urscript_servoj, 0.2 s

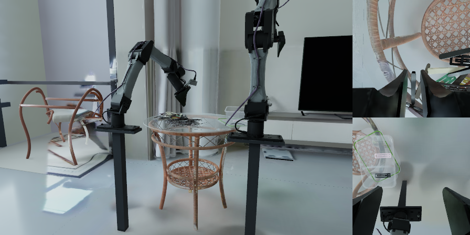R joints -11 82 115 -87 -5 -10, 265 -351 343, 59 -3 -81, 0 -100 4, 87. L joints -19 120 97 -44 28 58, 429 101 74, 16 -56 -81, -98 -15 -9, 18. Camera -959 -281 252, 94 29 -18, 30 -95 0
servoj([-0.1893, 1.4239, 2.0047, -1.5258, -0.0813, -0.1744]) # right
rq_move(0) # right
servoj([-0.3378, 2.0948, 1.6876, -0.7723, 0.4921, 1.0157]) # left
rq_move(203) # left

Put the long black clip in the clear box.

servoj([-0.2872, 2.0461, 1.6409, -0.7534, 0.5210, 1.0846]) # left
